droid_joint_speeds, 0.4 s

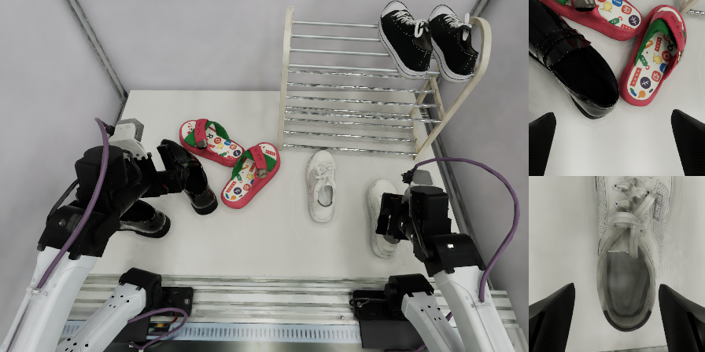R joints 5 34 32 -46 8 9, 188 -307 126, 68 -7 -73, -11 -99 0, 63. L joints -14 42 53 -41 -2 -17, 240 246 270, 86 -19 -48, -6 -96 26, 87. Camera -119 15 861, 51 1 -86, 2 -100 -1

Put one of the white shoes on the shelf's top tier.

[0.00, 0.54, -0.03, 0.18, -0.07, 0.04, 0.48, 0.00, 0.00, 0.00, 0.00, 0.00, 0.00, 0.00]
